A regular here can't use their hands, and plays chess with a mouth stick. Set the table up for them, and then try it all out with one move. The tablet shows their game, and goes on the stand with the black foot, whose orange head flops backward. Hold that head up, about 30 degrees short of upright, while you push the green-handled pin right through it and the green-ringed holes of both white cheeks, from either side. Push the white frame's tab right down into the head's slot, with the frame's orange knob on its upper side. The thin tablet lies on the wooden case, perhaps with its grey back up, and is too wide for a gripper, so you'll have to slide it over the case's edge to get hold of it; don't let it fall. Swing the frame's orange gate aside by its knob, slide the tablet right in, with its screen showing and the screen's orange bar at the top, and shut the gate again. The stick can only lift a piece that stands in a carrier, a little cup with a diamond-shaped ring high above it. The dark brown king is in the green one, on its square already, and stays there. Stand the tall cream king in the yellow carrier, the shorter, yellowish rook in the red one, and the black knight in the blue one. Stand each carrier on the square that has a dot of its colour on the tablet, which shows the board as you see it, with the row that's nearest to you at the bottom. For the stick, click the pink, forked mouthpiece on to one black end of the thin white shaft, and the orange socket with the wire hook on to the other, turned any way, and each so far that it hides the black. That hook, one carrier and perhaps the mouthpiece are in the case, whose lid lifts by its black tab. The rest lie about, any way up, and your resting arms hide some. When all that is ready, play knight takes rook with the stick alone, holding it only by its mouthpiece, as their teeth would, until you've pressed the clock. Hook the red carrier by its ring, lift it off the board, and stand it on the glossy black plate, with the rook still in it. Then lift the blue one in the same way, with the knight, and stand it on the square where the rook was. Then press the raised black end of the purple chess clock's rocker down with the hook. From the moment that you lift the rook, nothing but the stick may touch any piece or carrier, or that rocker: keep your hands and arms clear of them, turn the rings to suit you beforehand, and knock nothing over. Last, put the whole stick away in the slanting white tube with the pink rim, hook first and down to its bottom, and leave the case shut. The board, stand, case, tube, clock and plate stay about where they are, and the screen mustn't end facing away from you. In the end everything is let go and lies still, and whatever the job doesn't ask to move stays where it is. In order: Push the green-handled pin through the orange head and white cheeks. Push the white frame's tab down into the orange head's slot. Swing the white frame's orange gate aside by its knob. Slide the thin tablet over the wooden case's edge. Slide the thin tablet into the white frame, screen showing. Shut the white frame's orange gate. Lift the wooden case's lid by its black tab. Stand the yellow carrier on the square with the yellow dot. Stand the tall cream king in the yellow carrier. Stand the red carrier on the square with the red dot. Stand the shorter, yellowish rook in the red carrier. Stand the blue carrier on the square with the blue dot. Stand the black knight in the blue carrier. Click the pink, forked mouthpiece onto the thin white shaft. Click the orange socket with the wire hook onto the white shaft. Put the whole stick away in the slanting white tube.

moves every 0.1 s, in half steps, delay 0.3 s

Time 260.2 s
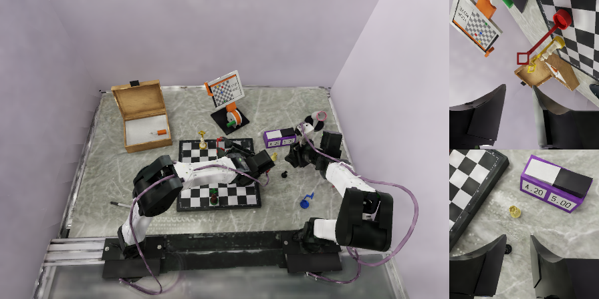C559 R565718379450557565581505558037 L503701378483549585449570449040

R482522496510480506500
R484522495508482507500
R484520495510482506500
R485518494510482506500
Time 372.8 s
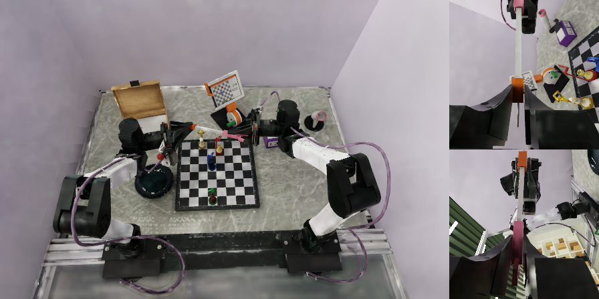C559 R503672371401509509505592461022 L474677379598498519508594466015

R507498480499486503500 L466504542496474500490
R505498481499486503500 L465508544494472501490
R506498483499488503500 L470508542494474501490
R505500488499492503500 L473510538493476499490
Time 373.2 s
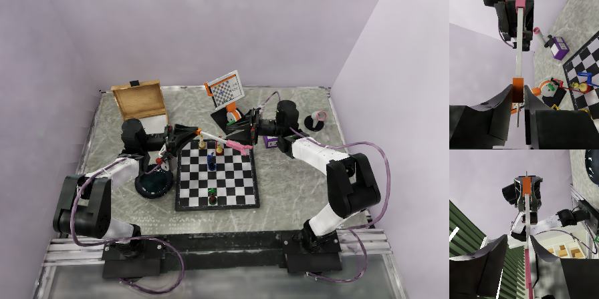C559 R502672373401510513504592461033 L478676374600498509505595468015

R503502494 L477508533494478501490
R501502497 L485506527496484500490
L492504518496488500490
R500504500 L495500512500492500490
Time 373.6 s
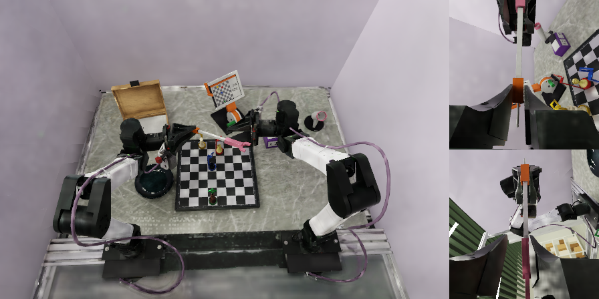C559 R502672370401509508505592461033 L476677376599498514506594467015

R501506502 L500500504
R501508502 L502498499
R501508502 L503498496
R500508500 L503498494
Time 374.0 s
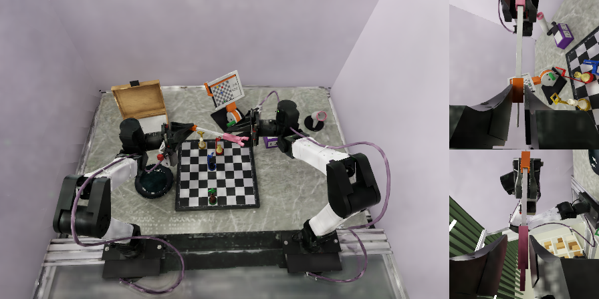C559 R502671370401508507505593463033 L474678379598499521508593465015

R500508500 L503498494
R499508503 L502498495
R499504503 L502498495
R499502503 L503498496
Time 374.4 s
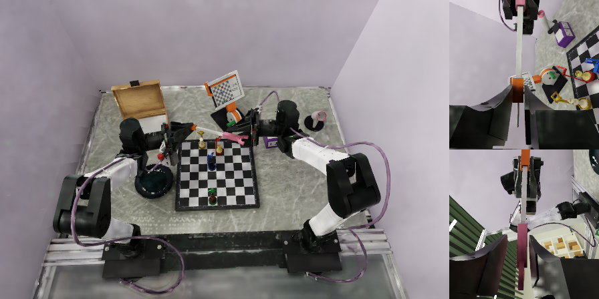C559 R502671370401508507505593463033 L474678380598499522509593465015

L503498496
L503498496
hold
hold
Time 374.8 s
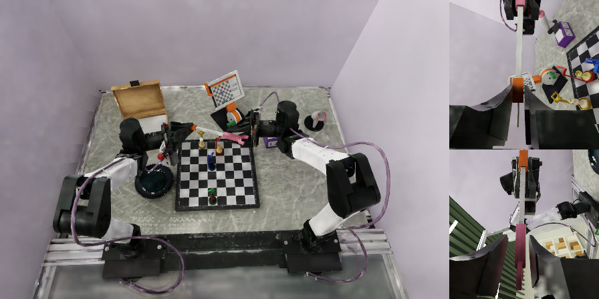C559 R502672370401508507505592462033 L474678380598499522509593465015

hold
R529500498
R555498497
R583494493
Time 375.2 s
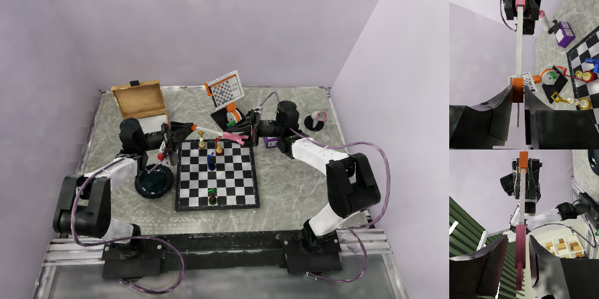C559 R502672370401508508505592462033 L474678380598499522509593465015

R594484484
R578474471507490501500
R572468453517486497500
R574468443525484495500
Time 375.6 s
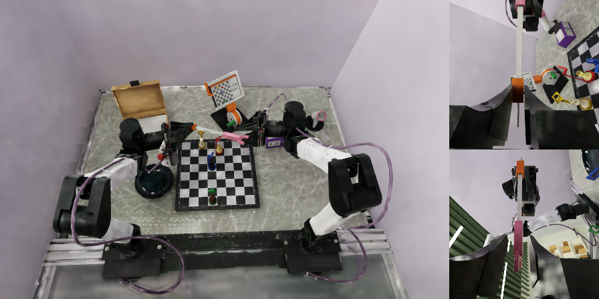C559 R510674373401510512504590457033 L474678380598499522509594466015

R559466446525486495500
R544456439538486495500
R527458430546486493500
R516458422554484491500
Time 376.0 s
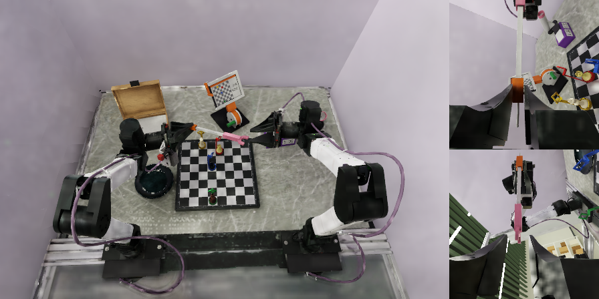C559 R523673371402512512506592460033 L474678379598499521509594466015

R513452424559486490500
R511454430562488488500
R511458437561490487500
R507464446563490486500
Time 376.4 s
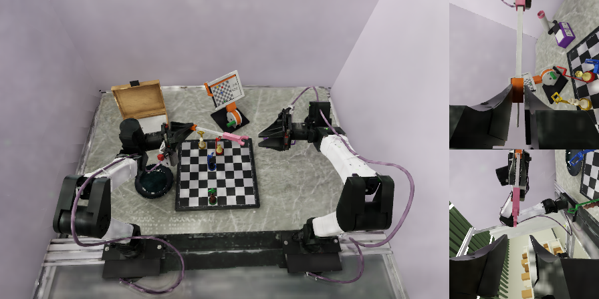C559 R528670365402516512513597477033 L474678379598499521509594466015

R504466450563490486500
R503472455562490484500
R503472460562490484500
R502470467565490485500
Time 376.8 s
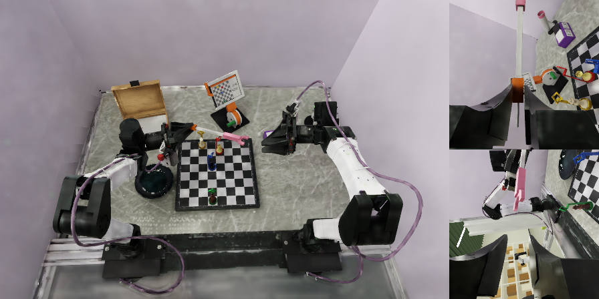C559 R529667357403519512520598503033 L474678379598499521509594466015

R500472470565490485500
R494474473565488485500
R492476477565488485500
R491476480564488483500
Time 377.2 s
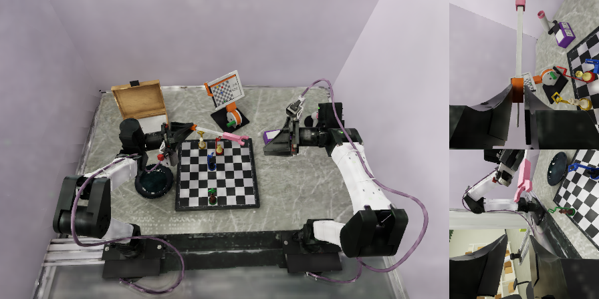C559 R530666353404524516527592528033 L474678379598499521509594466015

R491476484564488483500
R492476486566488484500
R493476488566488484500
R492474490569488484500
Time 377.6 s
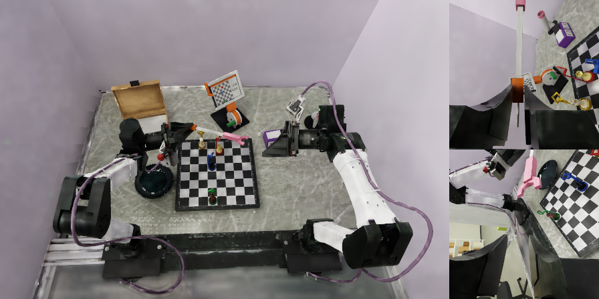C559 R529666350406528518533580550033 L474678379598499521509594466015

R493474492569488484500
R494476497555490488500
R497480499539494492500
R498482501525496495500
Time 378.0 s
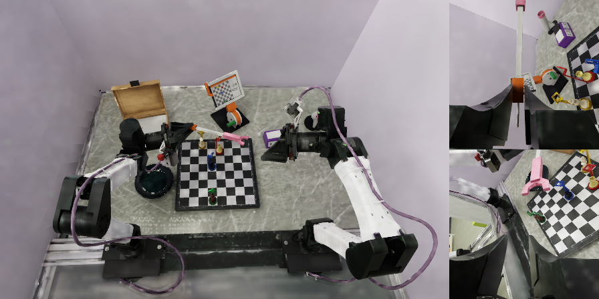C559 R528666348407531521536562569033 L474678379598499521509594466015

R497482499518496499500
R497480495516494500500
R496480493514494501500
R496480493513494502500
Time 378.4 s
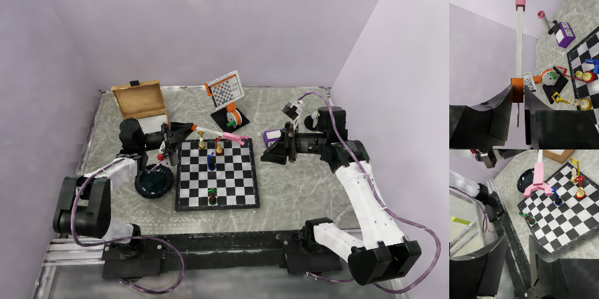C559 R528665348408532524538551577033 L474678379598499521509594466015

R497480495510496501500
R498482497508498502500
R497486499
R497494499
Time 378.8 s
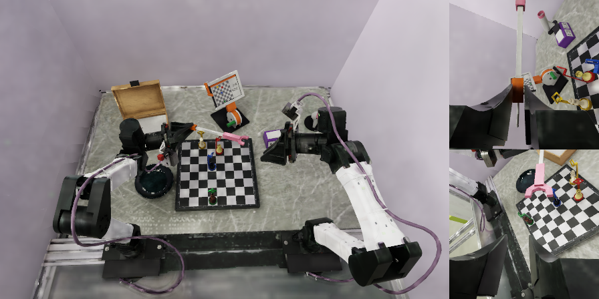C559 R528665348408532524537547580033 L474678379598499521509594466015

hold
hold
hold
R498500497511498496500
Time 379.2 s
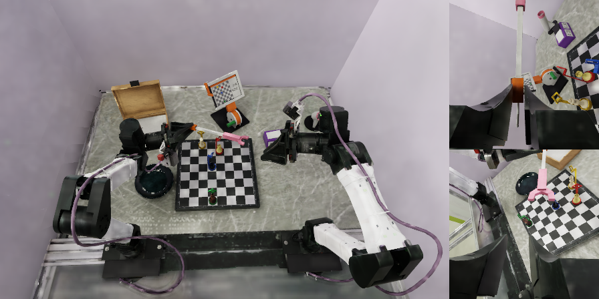C559 R528663348408531525537544582033 L474678379598499521509594466015

R497500495525494491500
R497500495540494485500
R500500500549494482500
R503502505553496480500
R505506509554498477500
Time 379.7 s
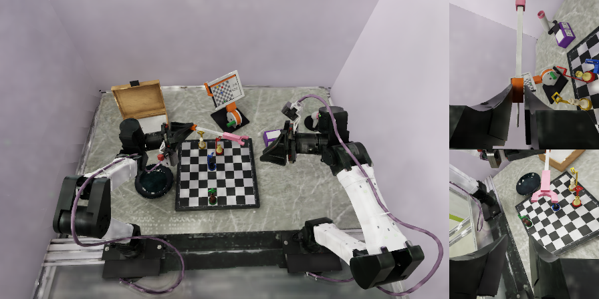C559 R527662347408530523535539585033 L474678379598499521509594466015

R504510511554498477500
R505514513553500475500
R506516515553500475500
R507520517552500474500
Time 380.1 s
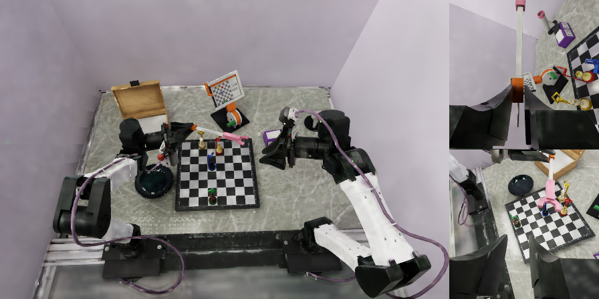C559 R526660345408531526531515594033 L474678379598499521509594466015

R508524518550500475500
R508528518549502473500
R505530522549502473500
R504528523549502473500
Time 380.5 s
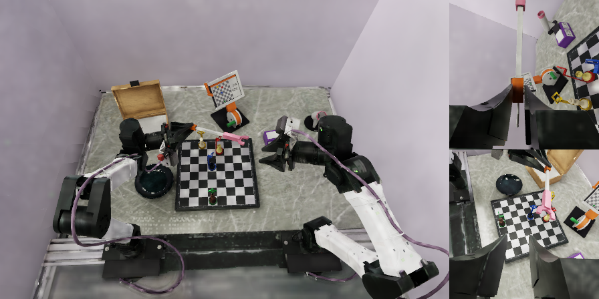C559 R525658343410530530527486595033 L474678379598499521509594466015

R502528529551502472500
R500528532551504472500
R494528535551504472500
R494528538552504474500
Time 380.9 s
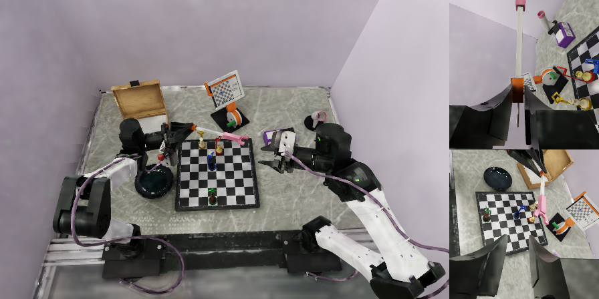C559 R524658343411531533520461590033 L474678379598499521509594466015

R489526543553506473500
R489526545553506473500
R482522546555506472500
R482522549553506473500
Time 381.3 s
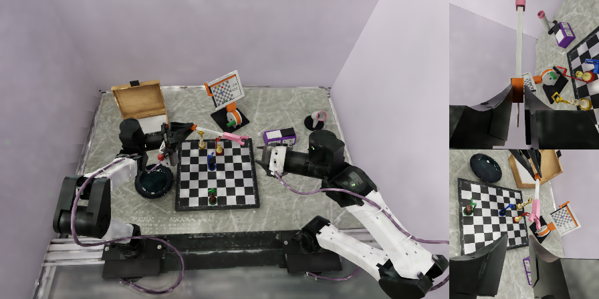C559 R521660344413532537511439579033 L474678379598499521509594466015

R472526557553506473500
R466530562552506471500
R462532563542508477500
R465530556530510484500
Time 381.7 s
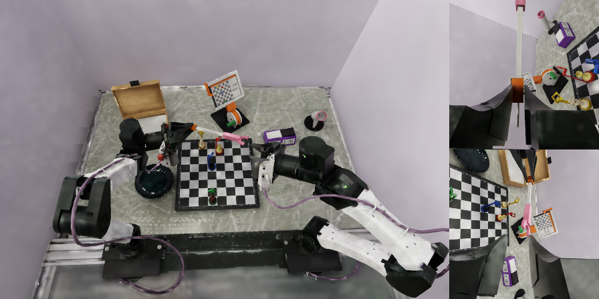C559 R517661347414531541501421561033 L474678379598499521509594466015

R472524548520510491500
R478522542513510495500
R483522535510508497500
R484526529506508494500
